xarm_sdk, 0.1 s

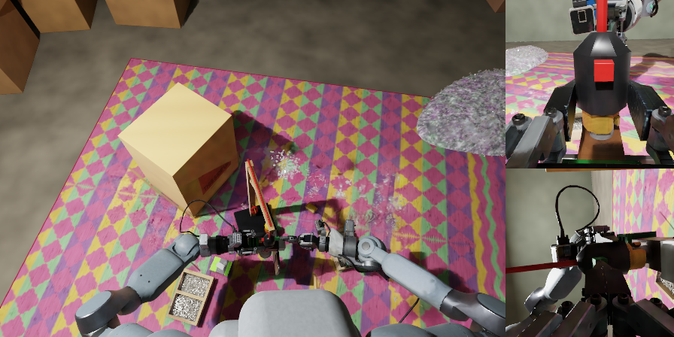R 369 -44 361, 22 96 -16, -3 -15 -99, 0. L 368 -1 336, 4 -100 -1, -100 -4 -1, 38. Camera 42 43 1476, 48 0 -88, -3 -100 -2
right.set_servo_cartesian([369.0, -43.9, 360.9, -99.0, -0.4, -12.9])
right.set_gripper_position(0)
left.set_servo_cartesian([367.6, -1.3, 336.1, -135.3, -89.1, -132.2])
left.set_gripper_position(318)

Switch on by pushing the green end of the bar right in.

right.set_servo_cartesian([367.6, -30.4, 363.1, -98.9, -0.5, -12.8])
left.set_servo_cartesian([367.4, -1.4, 336.2, -134.8, -89.1, -132.8])
left.set_gripper_position(0)
